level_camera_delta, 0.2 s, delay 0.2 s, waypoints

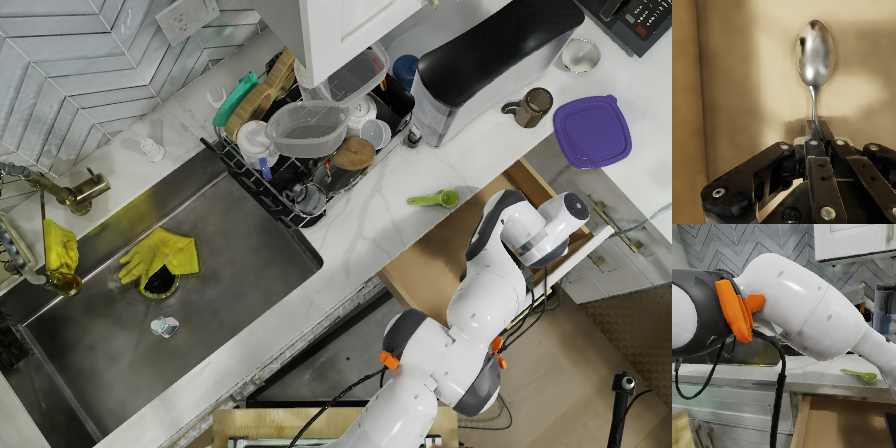R 402 1592 251, -28 94 -20, -56 0 83, 5. Camera 1642, 0 98 21, 100 0 0

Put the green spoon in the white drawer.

R494468501500499500539
